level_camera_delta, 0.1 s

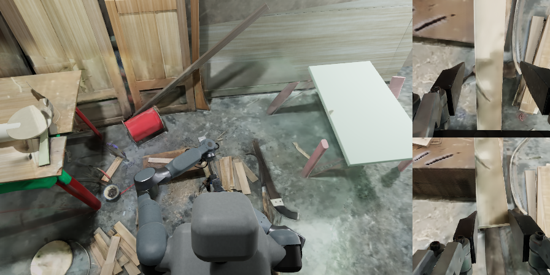R 14 1416 580, -22 71 67, 95 0 31, 31. L -19 1388 685, -6 98 19, 95 -1 32, 56. Camera 1604, -1 85 53, 100 1 0

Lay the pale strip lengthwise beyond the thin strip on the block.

R500500500500500500469 L499513498500500500493
